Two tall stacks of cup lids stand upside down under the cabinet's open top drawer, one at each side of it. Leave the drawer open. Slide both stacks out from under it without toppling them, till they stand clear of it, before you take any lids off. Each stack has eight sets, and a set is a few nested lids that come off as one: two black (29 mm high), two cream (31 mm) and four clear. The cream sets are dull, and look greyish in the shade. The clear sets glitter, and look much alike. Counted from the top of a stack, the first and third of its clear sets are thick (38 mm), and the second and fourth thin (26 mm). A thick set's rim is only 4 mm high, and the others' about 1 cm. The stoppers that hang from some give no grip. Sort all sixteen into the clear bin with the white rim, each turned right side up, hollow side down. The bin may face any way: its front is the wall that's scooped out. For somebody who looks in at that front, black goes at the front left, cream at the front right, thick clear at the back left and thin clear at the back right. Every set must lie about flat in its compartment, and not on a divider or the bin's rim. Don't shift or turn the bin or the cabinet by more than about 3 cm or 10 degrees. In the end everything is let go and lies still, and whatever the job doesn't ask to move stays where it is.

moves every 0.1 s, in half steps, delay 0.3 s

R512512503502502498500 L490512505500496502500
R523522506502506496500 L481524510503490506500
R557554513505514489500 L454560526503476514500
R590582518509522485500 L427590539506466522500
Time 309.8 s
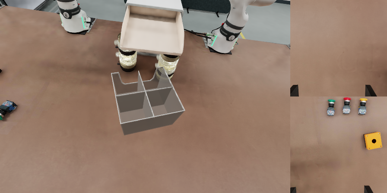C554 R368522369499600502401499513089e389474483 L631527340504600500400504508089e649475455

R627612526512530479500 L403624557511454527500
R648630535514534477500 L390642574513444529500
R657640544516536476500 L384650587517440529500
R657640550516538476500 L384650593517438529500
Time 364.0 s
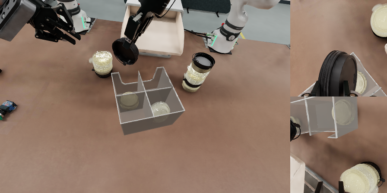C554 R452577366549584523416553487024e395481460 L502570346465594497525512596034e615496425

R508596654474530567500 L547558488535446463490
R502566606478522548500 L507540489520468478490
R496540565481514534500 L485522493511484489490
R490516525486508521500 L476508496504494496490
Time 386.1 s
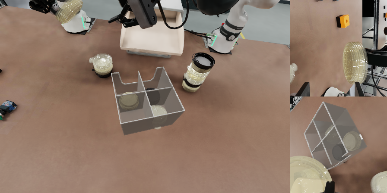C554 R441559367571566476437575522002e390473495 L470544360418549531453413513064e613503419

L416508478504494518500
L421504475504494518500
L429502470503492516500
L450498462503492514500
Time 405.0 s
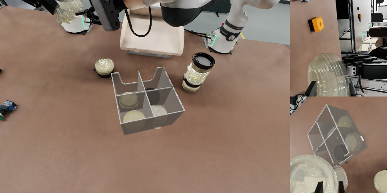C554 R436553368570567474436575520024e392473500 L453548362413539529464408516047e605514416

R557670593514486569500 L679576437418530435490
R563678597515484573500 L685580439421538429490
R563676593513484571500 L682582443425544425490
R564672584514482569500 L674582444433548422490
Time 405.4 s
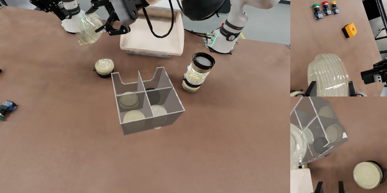C554 R441570380553583483419556519024e395474503 L473558351429569514447434552047e610505419

R565672576516480565500 L668582444438552419490
R561650557515482553500 L662578445446554417490
R554630539514486543500 L658576445454554416490
R539588512512490525500 L632562454467546425490
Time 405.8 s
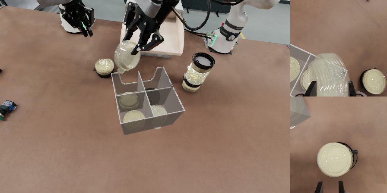C554 R450595397519598492403520513024e401474500 L500570340462592494444482581046e614498424

R530552493509494513500 L609548462476538436490
R522522478505498506500 L570528475486526457490
R514508473 L539516484491518473490
R512502477 L517508492497512484490
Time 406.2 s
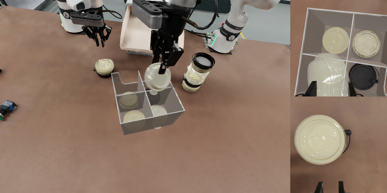C554 R455611406501600499400501508024e404474489 L522580332497598479465519592046e613497426

R512500483 L510504495499508488490
R511500485 L506502497499506490490
R511502485 L504502498499504490490
R509502487 L504502498499504492490
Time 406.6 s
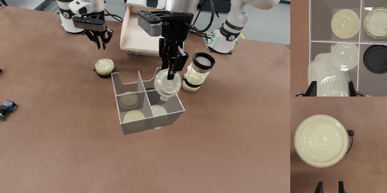C554 R456612404501600500400501508024e404475484 L526582330503597476472524593046e612497427

R507504491 L500500498499504494490
R506504495 L497500494
L495500494
L495500492
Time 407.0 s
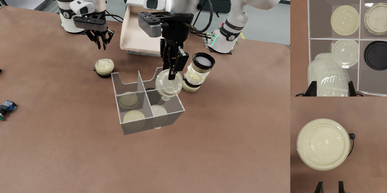C554 R457612403500600499400500508024e404475483 L528582331506597476475525593046e612497427

R494498501 L495502492
R494498501 L495504494
R494498501 L496506496
R494498501 L496506498
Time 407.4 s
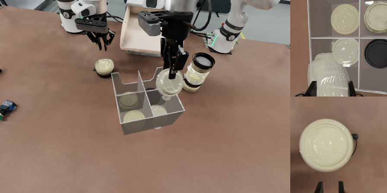C554 R458613402500600500400500508024e403475481 L528581331506597475476526594046e612497427

R494498501
R496498500
R496498500
R496498502
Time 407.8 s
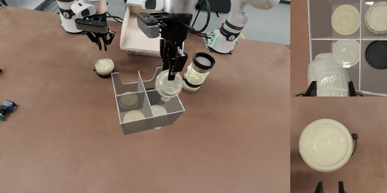C554 R458613402500600500400500508024e403475481 L527582330506597475476525594046e611498427

R496498502
R496498502
R496498502
R498498502
R498498502
R498498502
R498498502
R498498502
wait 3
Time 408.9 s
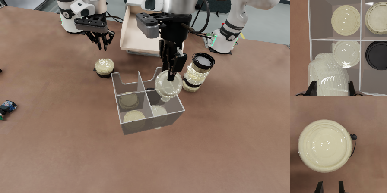C554 R457612402500600500400500508024e403475481 L527582330506597475476526594046e611498426

hold
hold
hold
hold
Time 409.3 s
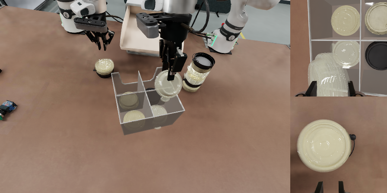C554 R457612402500600500400500508024e403475481 L527582330506597475476526594046e611498426

R495506492 L502508500
R491512485 L502518498
R476530462 L499548492502498500490
R467546443 L497576486504498502490
R464560431 L494602478506498503490
R469572429505502493500 L489618471507498505490
R487572441505502491500 L487610471507498505490
R502566454505502491500 L486594475507500505490
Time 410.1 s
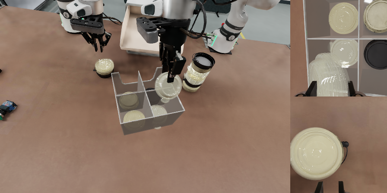C554 R451614397497600497400497506024e402476478 L527588330507597477476524594046e610500425

R515558468505502493500 L484568481505500506490
R520548478503502494500 L482548484503500506490
R522534482501504494500 L482534484501500506490
R521526484502504496500 L485526485
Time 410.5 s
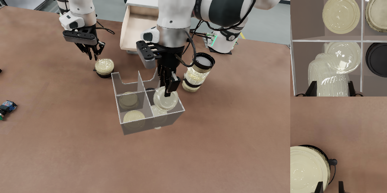C554 R446623392498600499400498506024e400478468 L528604328508598480476522595046e608505421

R517518484 L487520485
R517514484 L487516485
R517514486502504496500 L489512485
R517516486 L489510485
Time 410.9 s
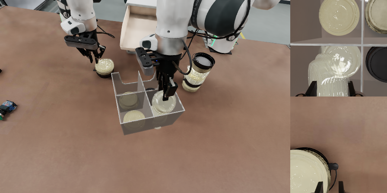C554 R446625391498600499400498506024e400479464 L527607327507598480476521595046e607507420

R515516489502502496476 L489510485500498504514
R513514491502502496476 L489510485500498504507
R508508495502500498476 L489510489500498504507
R502502498500500498492 L489510493
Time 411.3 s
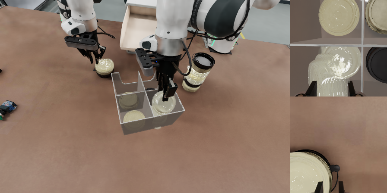C554 R448626390499600499400499507024e400480462 L527607327507598480476521595046e607508419

L492500499
R496498504 L494488505
R496490504 L497466510
R496484504 L499450516
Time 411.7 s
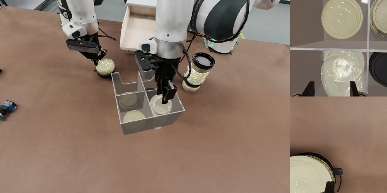C554 R449627389500600500400500507001e399481460 L526609325506598479475522594052e606509419

R496468504 L504424526504498502500
R496454504 L511402537506496501500
R496424504 L496390549511488515500
R495396509 L479390556517480529500
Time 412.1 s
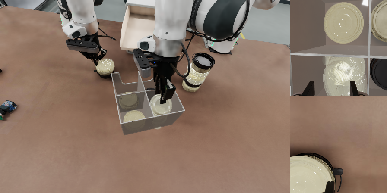C554 R449627389500600500400500507001e399480461 L524605324504597478475522594052e607509419

R492372505500500496500 L448386567526468548500
R490360503497502492500 L425384577536456561500
R483354490492506477500 L405380581547450570512
R478354478486510461500 L395376584555446573512
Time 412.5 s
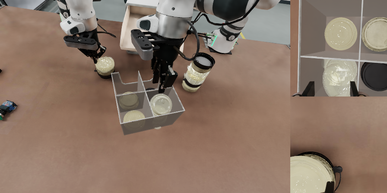C554 R450619387502600500400501508001e400478467 L518590329492598484465512593052e610504420

R466340461481516444500 L389374585563448573511
R455328450480520432500 L387374585571448570500
R455318446479522424500 L383374583576454565500
R465310445480522417500 L381374581582458561500
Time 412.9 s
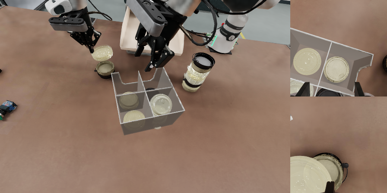C554 R449599381519598495403519514001e400475481 L499571338455589503446470579064e615500420

R482326453483516421500 L383380577583466555500
R496340456483512429500 L382388569583472553500
R509380469487506447500 L393420556568482540500
R520412480489502463500 L402448545555488531500
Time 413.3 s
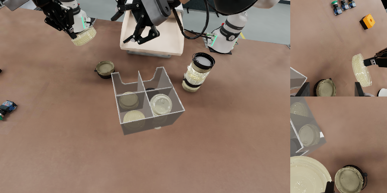C554 R439574371552583482420555523000e397473492 L482551350425563520450426545064e617501419

R528442493492500477500 L413482536536494519500
R530458501492498483500 L417504534521496510500
R528464503493496487500 L417518534513498505500
R526466504493496489500 L413522538506498501500
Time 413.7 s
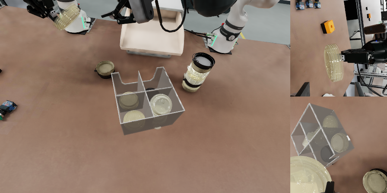C554 R437563366566571477433570525000e394473494 L468541356414541529463409517064e615505416

R522466504493496489500 L423520537
R522466502493498489500 L435518532
R516470503493498491500 L458514524
R511478505495498494500 L473510517
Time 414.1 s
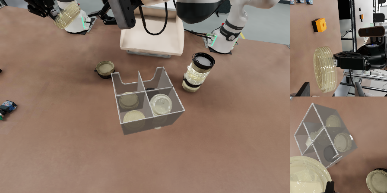C554 R438562366567570477434571525000e394473494 L458544360412536530466407512064e609511414

R505486506 L485508511
R500492504 L491508513497502494500
R500500504 L491508515497502494500
R498504502 L492510519497502494500
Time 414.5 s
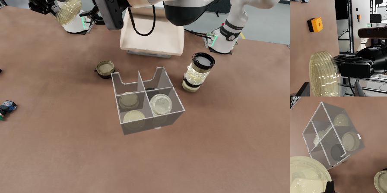C554 R440559366570567476437574522000e394473495 L453544361411535530467406511064e606515414

R498506502 L492508519499502494500
R498506502 L493506515
R498506502 L499502506
R498506502 L502500502
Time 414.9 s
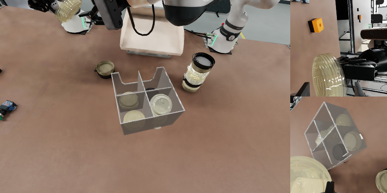C554 R440558366571567476437574521000e394473495 L453545362412536530466407512064e605515415

R498506502 L504500498
L504500498
hold
hold
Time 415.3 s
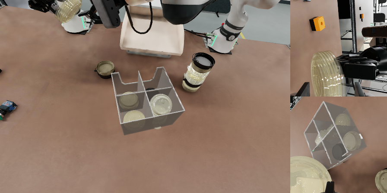C554 R440558367570567476437574522000e394473495 L452545363412537530464407512064e604515415

hold
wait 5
L502500500500500500460
L502500500500500500460
L500498502500500500460
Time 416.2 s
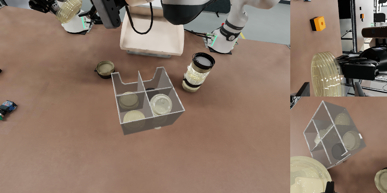C554 R440559367570567476437574522000e394473495 L452546362412538530464407512064e604515415

L500498502500500500460
L500498502500500500468
L500498502500500500468
R500500498500502500524 L500498502500500500469
